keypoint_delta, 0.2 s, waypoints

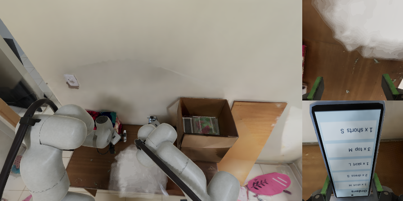R -27 1204 763, 4 83 55, 100 0 -7, 63. L -306 1077 538, 0 100 -1, 18 -1 -98, 90. Camera 1273, -2 73 68, 100 3 0

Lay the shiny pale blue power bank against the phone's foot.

R500499500540500498462500503 L500501501501501495499501504
